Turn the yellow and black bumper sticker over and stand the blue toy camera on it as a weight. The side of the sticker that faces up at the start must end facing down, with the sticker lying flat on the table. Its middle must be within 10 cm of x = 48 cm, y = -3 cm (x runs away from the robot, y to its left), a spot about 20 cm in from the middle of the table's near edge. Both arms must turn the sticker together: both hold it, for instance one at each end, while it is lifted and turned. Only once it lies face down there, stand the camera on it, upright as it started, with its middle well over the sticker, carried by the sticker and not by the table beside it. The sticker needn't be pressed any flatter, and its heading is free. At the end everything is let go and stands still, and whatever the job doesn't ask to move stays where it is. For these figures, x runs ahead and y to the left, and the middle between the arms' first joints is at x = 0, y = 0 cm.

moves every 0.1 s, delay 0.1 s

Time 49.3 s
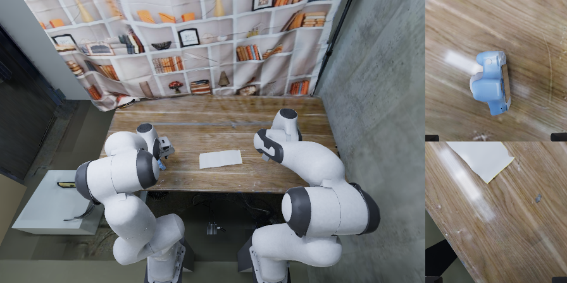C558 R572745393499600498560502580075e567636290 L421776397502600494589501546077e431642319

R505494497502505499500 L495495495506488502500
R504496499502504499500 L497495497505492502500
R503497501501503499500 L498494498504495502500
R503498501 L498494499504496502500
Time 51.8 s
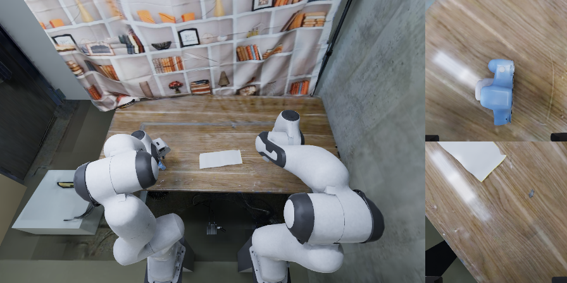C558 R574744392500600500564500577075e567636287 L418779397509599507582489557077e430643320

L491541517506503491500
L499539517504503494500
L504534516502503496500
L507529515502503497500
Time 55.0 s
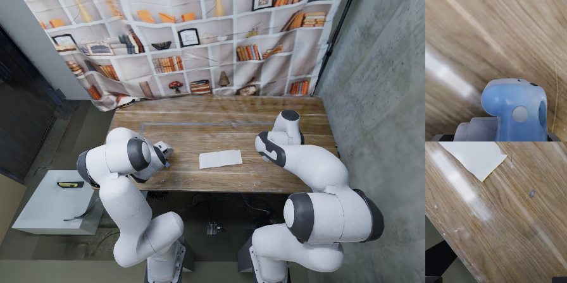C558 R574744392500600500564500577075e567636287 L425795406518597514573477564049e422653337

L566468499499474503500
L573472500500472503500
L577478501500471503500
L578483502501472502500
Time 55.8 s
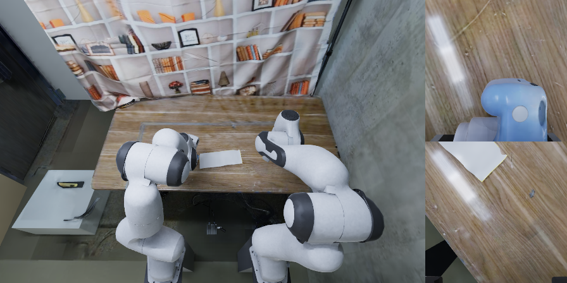C558 R574744392500600500564500577075e567636287 L470785408507598519533480592049e454649331

L554506512503476501500
L549510513502477501500
L541511512502479501500
L536511512502480501500
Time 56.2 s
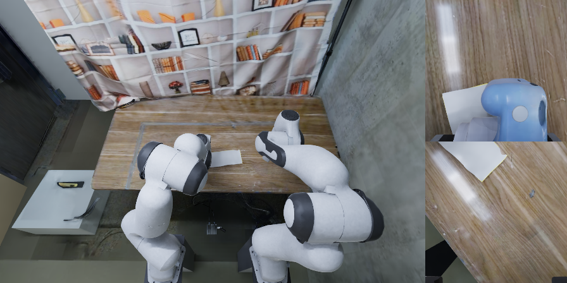C558 R574744392500600500564500577075e567636287 L487786409503597522512477597049e468652328

L528510510502482501500
L523509509501484501500
L516506507500487500500
L511504506500489500500
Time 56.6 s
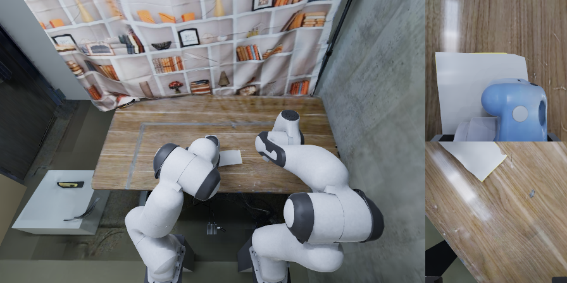C558 R574744392500600500564500577075e567636287 L496790411499597525496475597049e477657328

L506501505500492500500
L503499504499494500500
L503498503499496500500
L502497502499497500500
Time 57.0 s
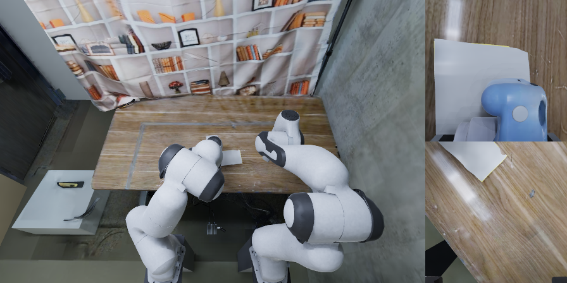C558 R574744392500600500564500577075e567636287 L497791411498597526492474596049e480659328

L503497501499497500500
L502497501499497500500
L503498501
L502498500
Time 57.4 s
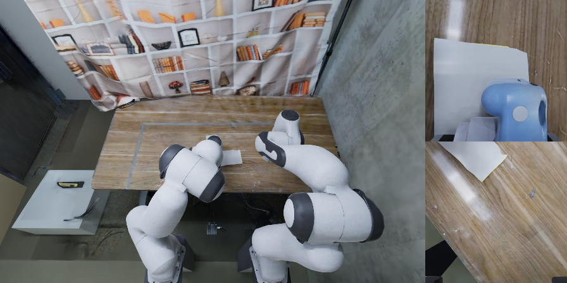C558 R574744392500600500564500577075e567636287 L497790412498597525491475596049e480659327

hold
hold
hold
hold
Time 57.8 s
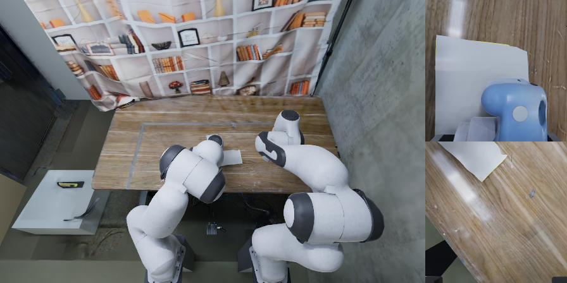C558 R574744392500600500564500577075e567636287 L498790412497597525489475596049e481659327

L500506500
L500512500
L500517500
L501520501
L501518503
L501515504
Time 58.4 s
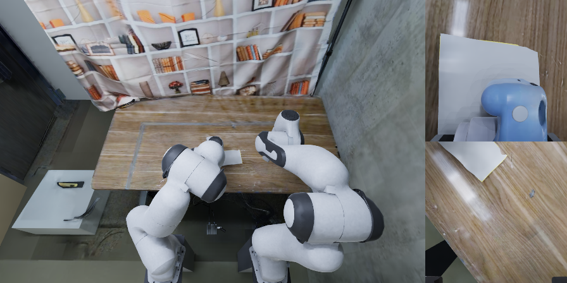C558 R574744392500600500564500577075e567636287 L498794411496597523489477597049e482661328

L501510505
L501507505503502499500
L501504505503502499500
L501502504503502499500
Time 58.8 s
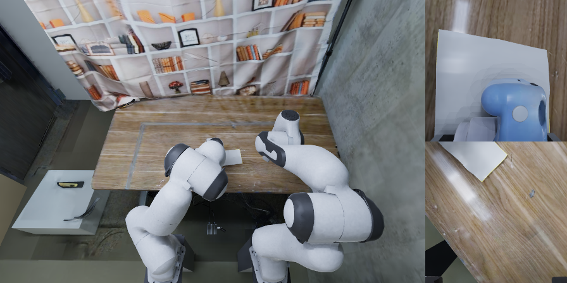C558 R574744392500600500564500577075e567636287 L498797411496597523488477597049e483663330

L501502504502502499500
L500502504502502499500
L500501504502502499514
L500500503502502499514
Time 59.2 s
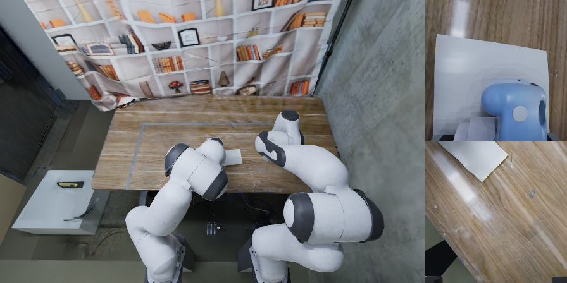C558 R574744392500600500564500577075e567636287 L498797411496597523488476596050e483663331

L500500501501501500524
L500499500501501500511
L501495498500501500512
L501492497
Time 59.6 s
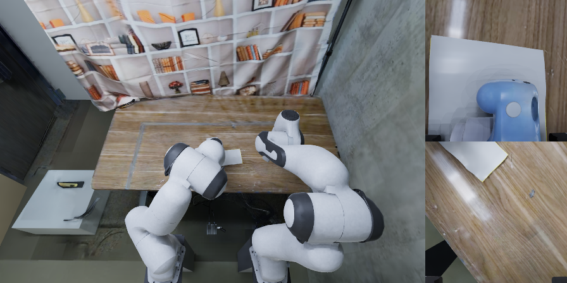C558 R574744392500600500564500577075e567636287 L498797412497597524489475596074e483663331

L501485495
L501478493
L501469490
L500463485
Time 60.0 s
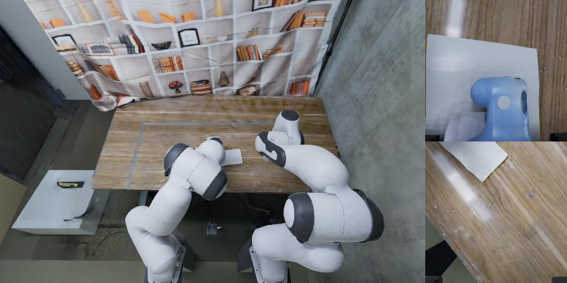C558 R574744392500600500564500577075e567636287 L498795413497596526490474596076e483662330

L498460480
L497459477497499500500
L496463476496499500500
L496468476496499500500
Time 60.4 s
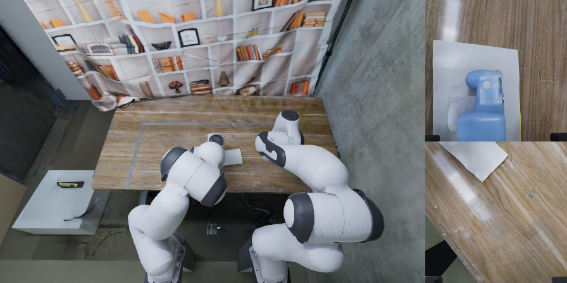C558 R574744392500600500564500577075e567636287 L499785413497596528491472595076e481657324

L495476477496499500500
L495482479496499500500
L495489481496499500500
L495494483496499500500
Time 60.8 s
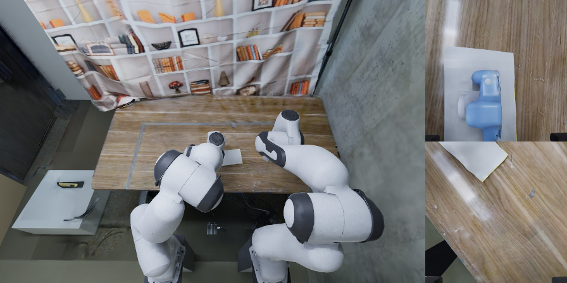C558 R574744392500600500564500577075e567636287 L500778411498596528491472595076e479653319

L495496484496498500500
L495497485496498501500
L496496486496499501500
L496496486496499500500
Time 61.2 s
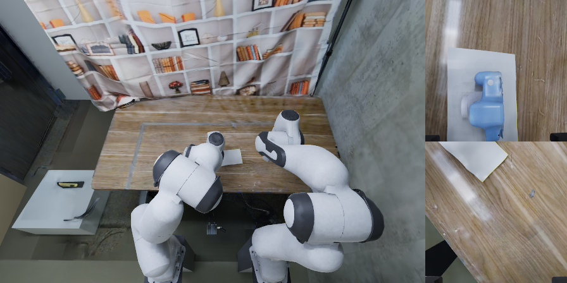C558 R574744392500600500564500577075e567636287 L499778410497596528491472596076e478652318

L497496488497499500500
L497497491
L498498495
hold
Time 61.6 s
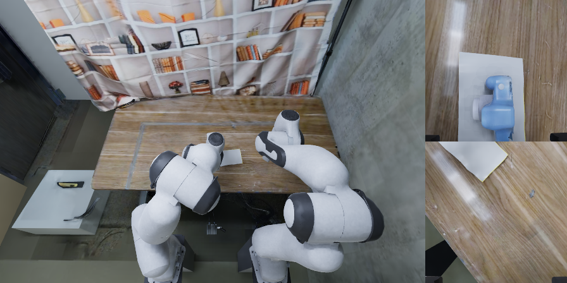C558 R574744392500600500564500577075e567636287 L498777407497597525490475596076e476651317

hold
L501501502
L501501502
L501501502
L501501502
L500501502
L500501503
L500501503
L500501503
L500501503
L500501503
L500501503
L500501502
L500501502
hold
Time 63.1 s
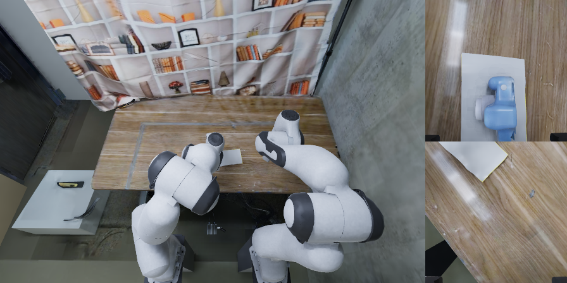C558 R574744392500600500564500577075e567636287 L498777406497597525490475596076e476650316

hold
hold
hold
hold
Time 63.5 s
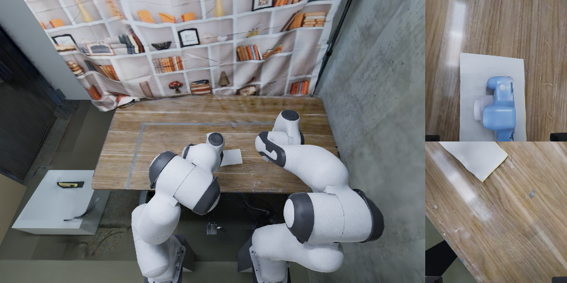C558 R574744392500600500564500577075e567636287 L498778407497597525490475596076e476650316

done
